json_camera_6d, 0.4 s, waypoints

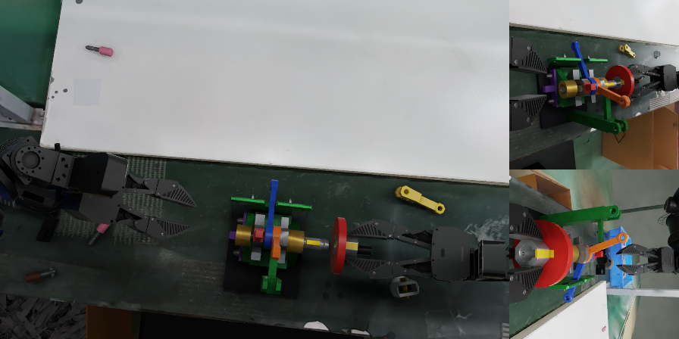R 161 127 820, -95 -4 29, 11 -97 23, 34. L -109 68 760, 70 27 67, -20 96 -18, 28. Camera 893, 0 -19 -98
{"right": {"position": [0.161, 0.127, 0.820], "rotation": [-0.277, -0.248, -0.928, 0.108, -0.968, 0.227], "gripper": 0.034}, "left": {"position": [-0.109, 0.068, 0.760], "rotation": [0.690, 0.007, -0.724, -0.199, 0.963, -0.181], "gripper": 0.028}}

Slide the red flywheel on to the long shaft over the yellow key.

{"right": {"position": [0.158, 0.129, 0.820], "rotation": [-0.272, -0.251, -0.929, 0.113, -0.967, 0.229], "gripper": 0.000}, "left": {"position": [-0.109, 0.068, 0.760], "rotation": [0.691, 0.007, -0.723, -0.199, 0.963, -0.181], "gripper": 0.029}}
